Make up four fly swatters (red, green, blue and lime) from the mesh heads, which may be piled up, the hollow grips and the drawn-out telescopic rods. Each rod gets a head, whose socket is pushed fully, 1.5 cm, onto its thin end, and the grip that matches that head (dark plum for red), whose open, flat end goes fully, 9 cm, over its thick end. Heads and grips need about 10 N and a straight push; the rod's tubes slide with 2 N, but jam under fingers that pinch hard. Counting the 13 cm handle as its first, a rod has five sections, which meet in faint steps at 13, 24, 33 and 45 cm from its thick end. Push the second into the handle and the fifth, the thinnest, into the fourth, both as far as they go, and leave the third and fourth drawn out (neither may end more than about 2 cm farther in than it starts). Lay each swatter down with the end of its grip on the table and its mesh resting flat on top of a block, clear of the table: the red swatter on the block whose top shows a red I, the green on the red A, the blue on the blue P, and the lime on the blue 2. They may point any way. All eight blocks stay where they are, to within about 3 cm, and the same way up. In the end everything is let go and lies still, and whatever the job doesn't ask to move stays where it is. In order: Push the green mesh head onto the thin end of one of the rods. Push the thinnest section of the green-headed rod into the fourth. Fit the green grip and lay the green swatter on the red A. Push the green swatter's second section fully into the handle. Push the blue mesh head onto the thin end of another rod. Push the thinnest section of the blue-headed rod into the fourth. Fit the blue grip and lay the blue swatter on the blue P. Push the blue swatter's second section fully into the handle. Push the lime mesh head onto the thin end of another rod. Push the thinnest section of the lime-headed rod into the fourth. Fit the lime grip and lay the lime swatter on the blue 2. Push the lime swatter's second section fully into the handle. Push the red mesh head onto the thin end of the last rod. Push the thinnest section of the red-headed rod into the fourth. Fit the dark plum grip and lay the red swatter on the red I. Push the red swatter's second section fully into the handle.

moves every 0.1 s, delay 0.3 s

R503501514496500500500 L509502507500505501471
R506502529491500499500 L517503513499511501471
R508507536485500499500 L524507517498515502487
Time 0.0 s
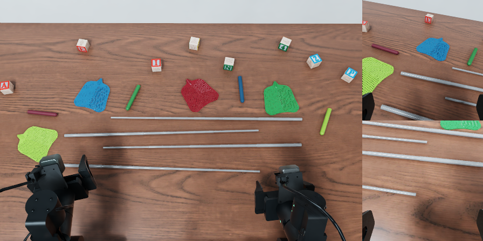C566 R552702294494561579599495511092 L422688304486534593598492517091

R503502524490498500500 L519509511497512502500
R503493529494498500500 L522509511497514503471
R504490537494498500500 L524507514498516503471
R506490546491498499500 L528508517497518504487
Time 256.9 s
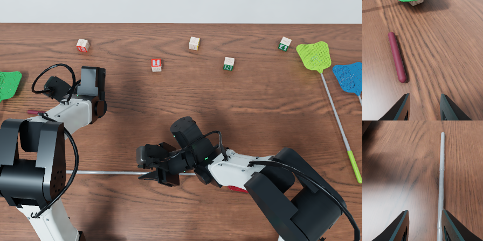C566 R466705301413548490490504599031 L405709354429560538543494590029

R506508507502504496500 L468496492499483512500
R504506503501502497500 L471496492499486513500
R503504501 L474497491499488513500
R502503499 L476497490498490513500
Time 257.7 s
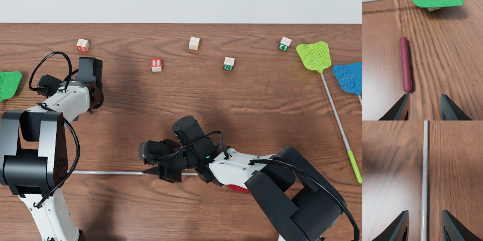C566 R468708305416554498498501600031 L401709355425560528530493595029

R500500498 L484492494499495511500
R500500498 L490490497500497509500
L493492498500498507500
L495494499500499505500
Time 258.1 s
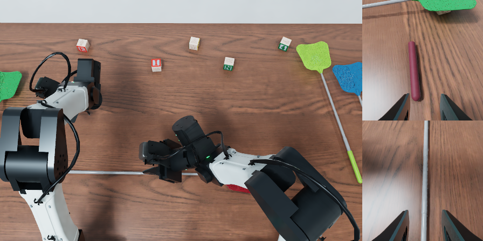C566 R468708305416554498498501600031 L398710353421557523526497597029

L497497499
hold
hold
hold
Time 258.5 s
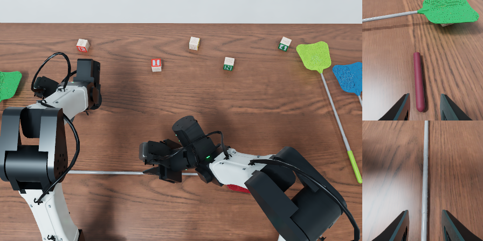C566 R468708305416554498498501600031 L396708352417552522524498597029

hold
L501502499
L501502499
L501502499
L501502499
L501502499
hold
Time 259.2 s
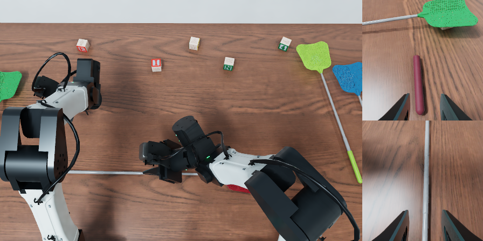C566 R468708305416553498498501600030 L395708352417551522524498597029

R498514500500502500495 L493511500499497499500
R496526500500503500495 L486519500499495499500
R497526500499503499500 L486518501500495499500
R498526500498503498494 L486514504502495499500
R495519502500503500495 L488510507504495499500
R495520501500503499500 L488512507504495499500
R497518499499503498500 L489512506504495499500
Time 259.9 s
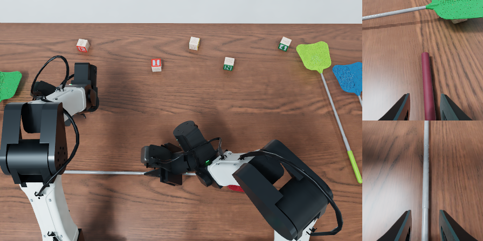C566 R468715305415553498499501600023 L391714351416552516520503598029

R497513500499503499500 L492509506504496499500
R497510502 L494506507505497499500
R497509501 L495505507505497500500
R497507501 L497503506504498500500
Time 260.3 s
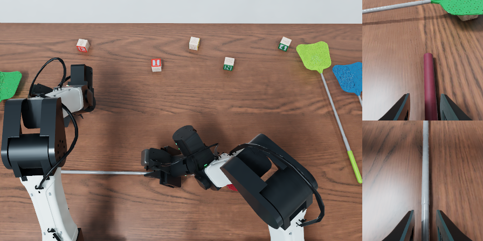C566 R468721305415553499500501600021 L387719351416552512516503599029

R497504501 L498504505503498499500
R497502501 L499504505504498499500
R497501501 L499505506504498500500
R497501501 L499504506504499500500
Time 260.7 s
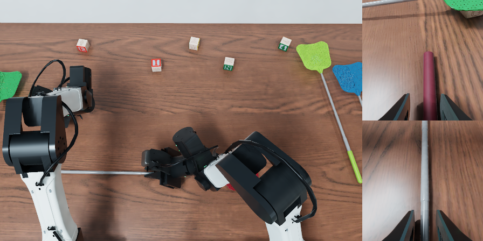C566 R468723305415553499500502600021 L387722351416552512515502599029

R497501501 L499501505503499500500
R498502501 L499498504503499500500
R499501501 L499498503
L499498503
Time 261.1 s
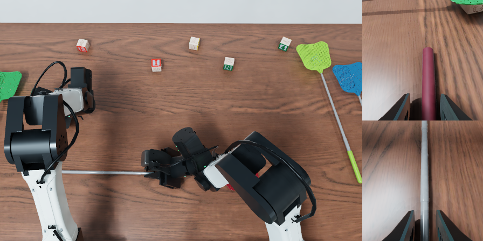C566 R467723305415553500501501600021 L386724352415552512515501599029

L499498503
L500498503
L500498503
L500499503
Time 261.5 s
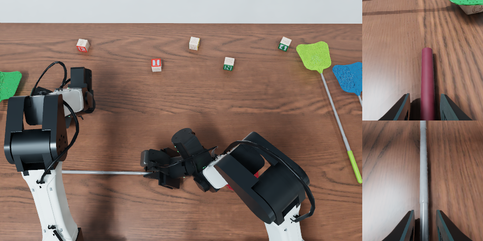C566 R467723305415553501502502600021 L386724352415552512515501599029

hold
hold
hold
hold
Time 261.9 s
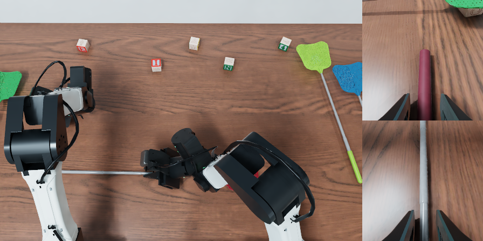C566 R467723305415553501502502600021 L386723353415552513514498599029

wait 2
R500500501501500500495 L500500500500500500495
R500500501501500500495 L500500500500500500495
R500500501500500500491 L500500500500500500491
R500500500500500500492 L500500500500500500491
R500500500500500500494 L500500500500500500491
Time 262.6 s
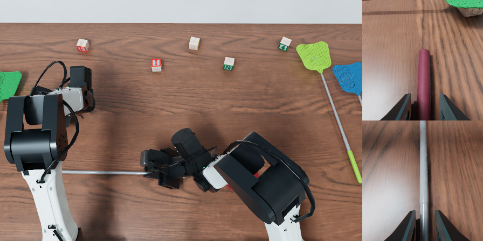C566 R467723305415553501502501600017 L386723353415552513514498599025

R500500500500500500495 L500500500500500500492
R500500500500500500495 L500500500500500500493
R500500500500500500495 L500500499500500500494
R500500500500500500495 L500500500500500500495
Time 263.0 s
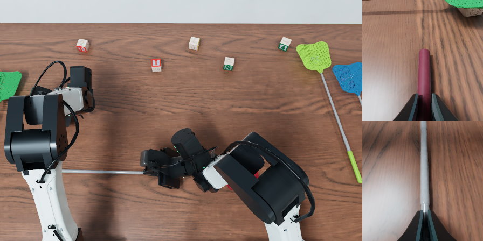C566 R467723305415553501502501600007 L386723353415552513514498599012

R500500500500500500506 L500500500500500500495
R502492501 L502491499500500500506
R503484501 L504482499
R509471502500498499500 L510467500
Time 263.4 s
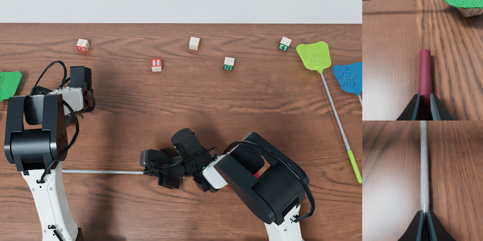C566 R467723305415553501502501600007 L386723353415552513514498599012

R513458505502496500500 L516453502
R516449509505493502500 L520450506507509500500
R516444513507492505500 L524455509509518500500
R520449517509492508500 L524471499502524500500
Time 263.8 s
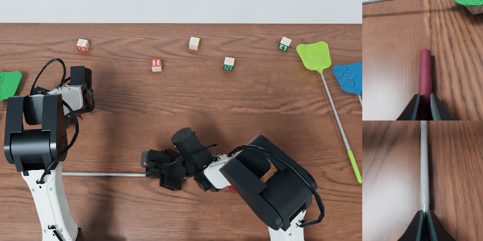C566 R471721303420559497501508600007 L387720349416553507512507599012

R526457517509493509500 L524489489494527501500
R519469514508494508500 L519498489490522500500
R520473513508494508500 L520499490490523501500
R525474513507495508500 L521495494494524501500
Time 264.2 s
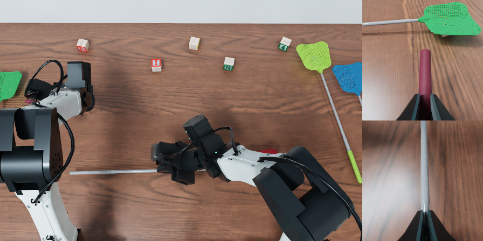C566 R481711305421562494499508600007 L391709353418549529528490595012

R521474514507496508500 L520494494494521501500
R522473515509495509500 L521495494493523501500
R526473515508495509500 L522496494495525500500
R522474515508496508500 L520497493495522500500
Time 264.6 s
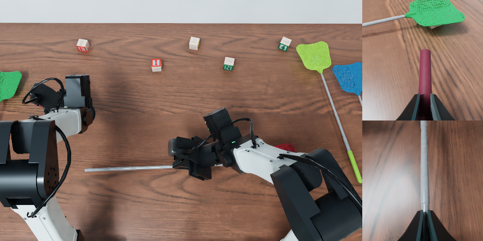C566 R491710307422562494499508600007 L395709350424550541545495589012

R523473518510495509500 L520497494495523501500
R527473517510495508500 L521497494496525501500
R523475518510496508500 L519497493496521501500
R524478518511496508500 L521497494496523501500
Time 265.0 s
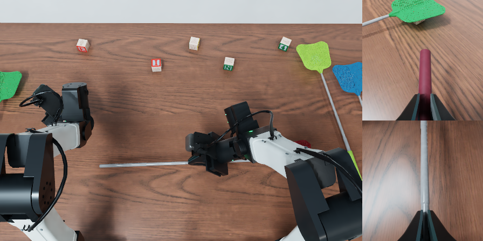C566 R500709309421561492498510599007 L398708350432550554561496579012

R528480517509496508500 L521496494497525501500
R524483516508497507500 L518497494497521500500
R526485518510497507500 L518497494497522501500
R530484517509497506500 L521496494498525501500
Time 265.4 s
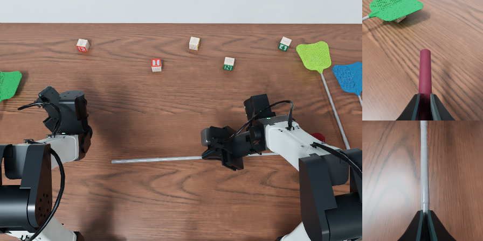C566 R511705312421560492497509600007 L403707348444550566575497566012

R526486517508498506500 L518497493498522501500
R528486518510497506500 L520496494499523501500
R532487517508497505500 L522496494499525500500
R528488517509498504500 L520496493499522500500
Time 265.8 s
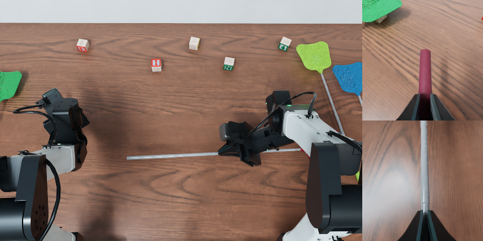C566 R521704314420559492496508600007 L406707347457551574586499551012

R516491515510498503500 L523495493500525501500
R505492510508498503500 L526495493501528501500
R502493508505499503500 L528496491500531501500
R502494507503501503500 L530495491500533501500
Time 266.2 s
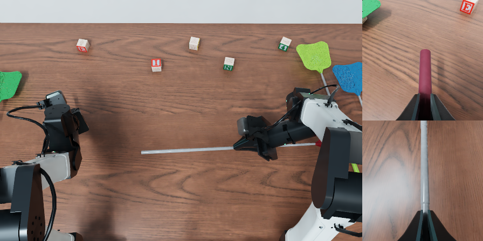C566 R530702317419558492494505600007 L409706346470552580593499536012

R502493507503501503500 L532494490501534501500
R502493507502502503500 L533495489501534501500
R502494506502501503500 L534496488501535501500
R500495504501501503500 L535495487501535500500
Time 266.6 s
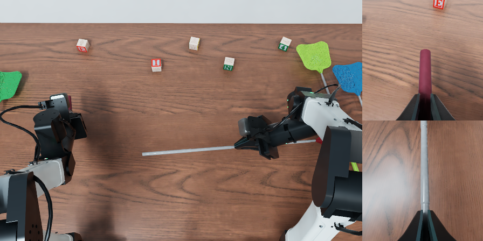C566 R530702317419558492492502600007 L413705345490552585599499512012

R499496503 L535492487502535500500
R499497501 L534487490505535500500
L533482494507535501500
L532479497508535501500
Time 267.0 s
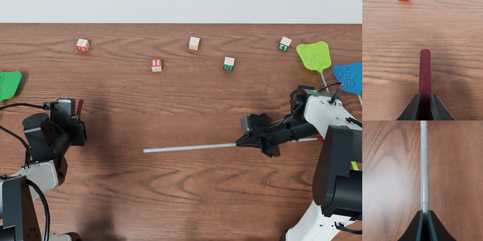C566 R530701319418557494493501600007 L419708341514557581599498484012

L531479496509535501500
L530480495509535500500
L529483494509535500500
L529484494509535499500
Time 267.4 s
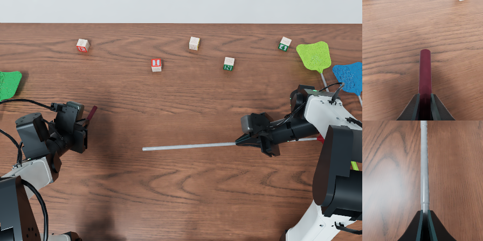C566 R530700319417556494493500600007 L426707339537557573590496457012

L529483494510535499500
L528483495511534499500
L527482495512534499500
L528483495513534498500
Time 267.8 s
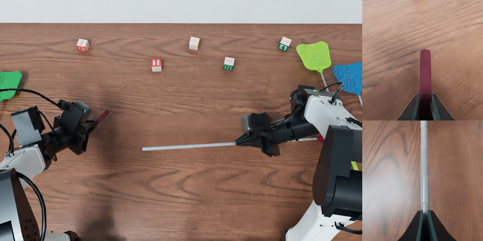C566 R530700319417556494493500600007 L433706336558559557574493433012

L528483496514534498500
L527483496514533497500
L527483497514531497500
L524485499515528497500
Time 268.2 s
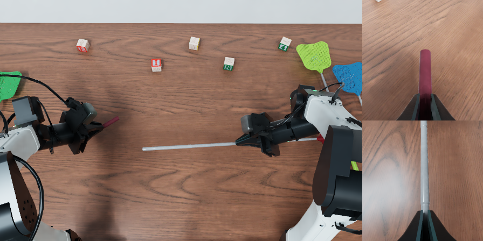C566 R530700319417556494493500600007 L438705334572558537552490415012

L521486499514524496500
L516488500513517496500
L516489501511515496500
L517488499509515495500
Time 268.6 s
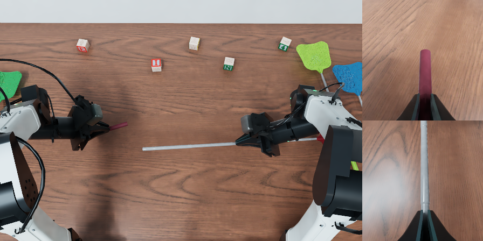C566 R530700319417556494493500600007 L443703332580557518528492404012

L518489499507516495500
L517490499507516495500
L514491500508512496500
L511493501508508496500
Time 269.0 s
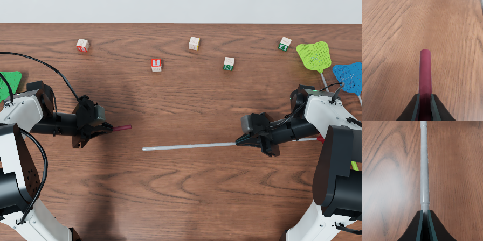C566 R530700319417556494493500600007 L446702331582556509514494401012

L510493500506504496500
L509493500504503496500
L509493500503502496500
L509493500503502496500
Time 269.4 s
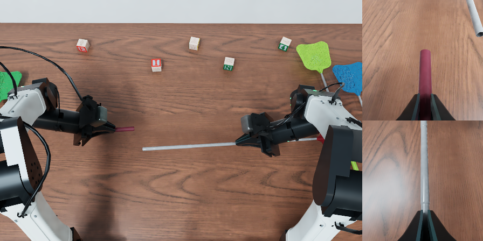C566 R530700319417556494493500600007 L447702331583556504506498400012

L508493501503502496500
L506494501502501496500
L504495501
L502497501
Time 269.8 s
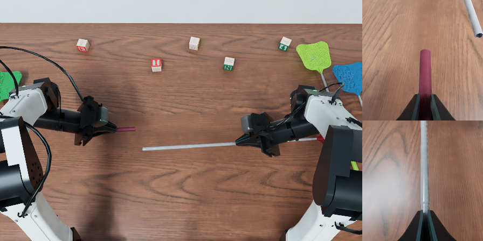C566 R530700319417556494493500600007 L448701331584554503504500400012

hold
hold
hold
hold
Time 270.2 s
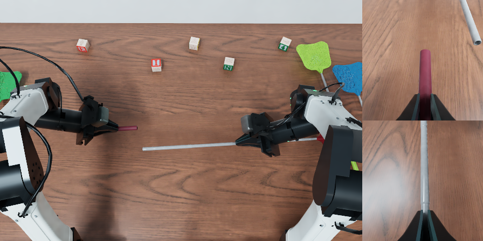C566 R530700319417556494493500600007 L449700331585552504504501400012

L500501489497500500500
L501502479495499500500
L502503472493499500500
L502502470493499500500
L501500474495499501500
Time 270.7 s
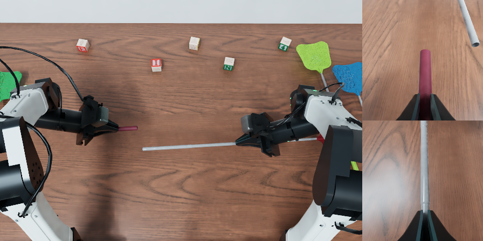C566 R530700319417556494493500600007 L450700330586552502504498400012

L499501481497499501500
L499501483497500501500
L499502483497500501500
L499502482497500501500
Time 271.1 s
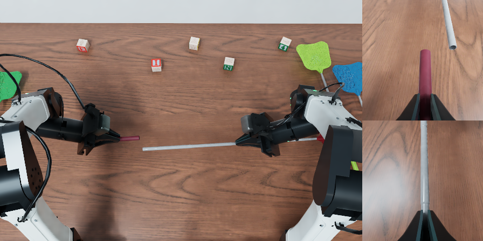C566 R530700319417556494493500600007 L451701323586550500504492400012

L499502483497499502500
L498501483498499502500
L498501484497499502500
L497502485497499502500
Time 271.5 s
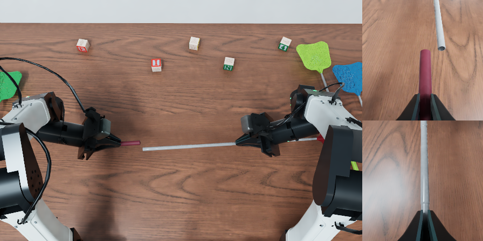C566 R530700319417556494493501600007 L452701320587550498503489401012

L497503488497499502500
L496503489
L496502491
L496502491
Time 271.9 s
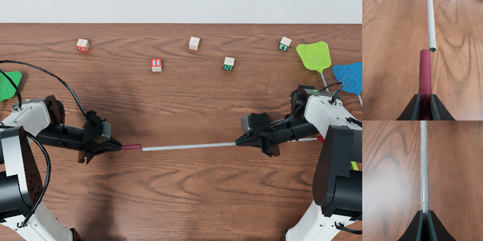C566 R530700319417556494493501600007 L453701318587549497503488401012

L496502491
L496502491
L496502494
L497501496
L499501498
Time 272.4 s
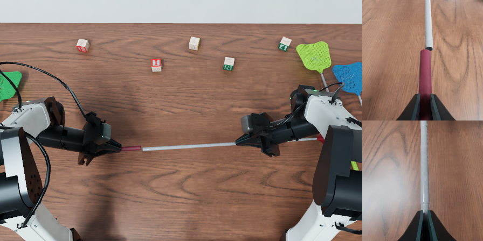C566 R530700319417556494493501600007 L452701316587550497504487401012

hold
hold
hold
L502499501
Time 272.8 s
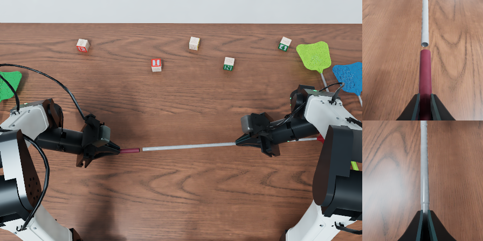C566 R530700319417556494493501600007 L452701315586551497504487401012

L505498502500499499500
L507498502
L509499502
L508498501
L507498501
L506498502
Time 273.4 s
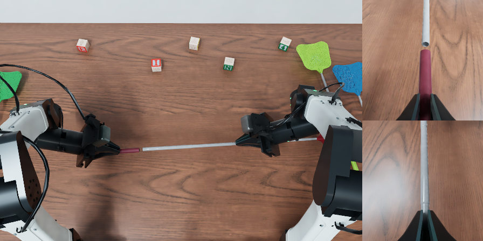C566 R530700319417556494493501600007 L452701316586552498506487401012

L506498502
L506498502
L506498502
L505498502
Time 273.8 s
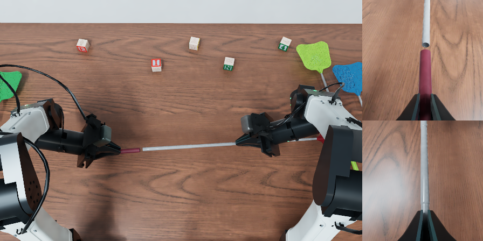C566 R530700319417556494493501600007 L452701315585552498506486401012

L503498501
L502499501
hold
hold
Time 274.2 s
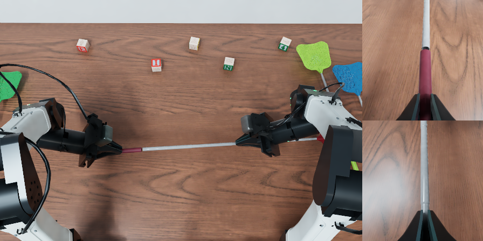C566 R530700319417556494493501600007 L453701316586551498506486401012

hold
hold
L502500499500502500500
L505500498
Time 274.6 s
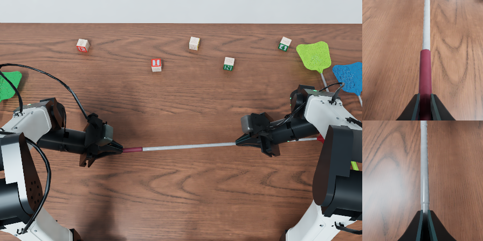C566 R530700319417556494493501600007 L454701316586550498505486401012

L506500498
L505500499
L507500500
L509500501500499500500
L522499501
L532498501
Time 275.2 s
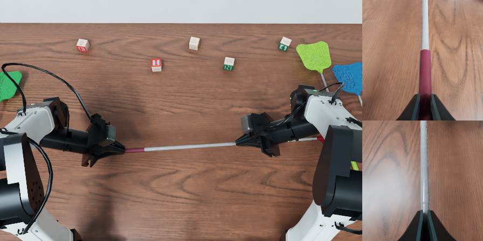C566 R530700319417556494493501600007 L456701316586551497504487401012

L540497501495498498500
L538497500492496498500
L534496499491495497500
R497499500 L522495497491495498500
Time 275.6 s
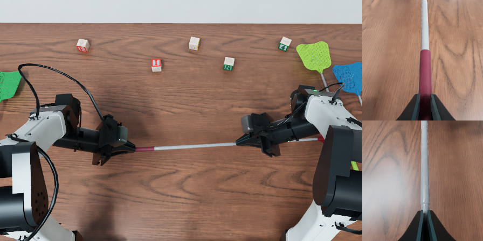C566 R531701319418556495494501600007 L466702317585552498501494400012

R497499500 L518495497492496498500
R497499500 L518496498494498498500
R497500500 L518497499495499498500
R497500500 L516497499496499498500
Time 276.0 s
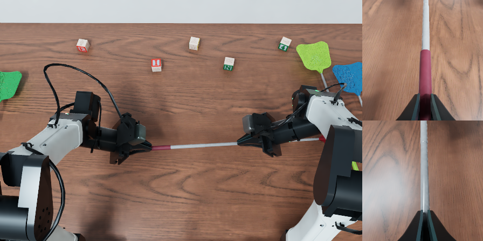C566 R531701319418556495494501600007 L473702318586551499504490401012

R498500500 L513497499497499498500
R498500500 L511497499497499499500
L510496499
L511496500
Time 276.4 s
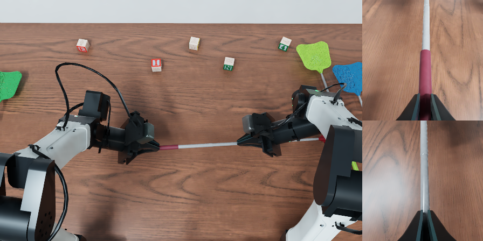C566 R531701319418556495494501600007 L479702318586551498505488401012

L511497501
L507497500
L504497500
L502497500
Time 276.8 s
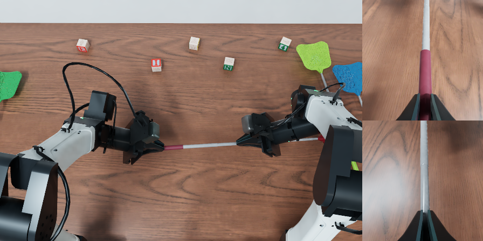C566 R531701319417556495494501600007 L482701317586550497505487401012

L502497500
L502497500
L502497500
L502498500
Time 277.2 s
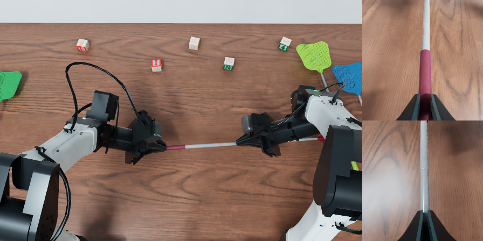C566 R531701319417556494494501600007 L482701317586550497506485401012

L501498500
hold
hold
R491499499500499501500 L509497500501502498500
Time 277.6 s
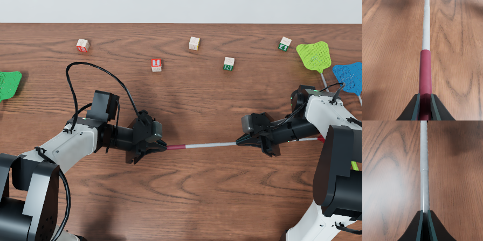C566 R530700319417556495494500600007 L482701318586551498506486401012

R480498497500498502500 L516496501501503497500
R478497494498497503500 L518495500501504496500
R482496492496498504500 L515495499500503494500
R487494493497499504500 L513495499500503493500
R487494494498499505500 L511495498499504493500
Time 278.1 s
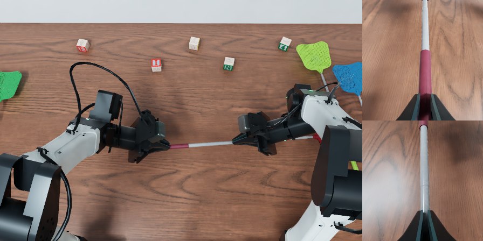C566 R526700319416554493491499600007 L486700318587550497504488401012

R484494493498499506500 L513495497499505493500
R481492492497498508500 L515493497500506492500
R479492490497498508500 L517493496499506491500
R476492489496498508500 L519494495499506491500
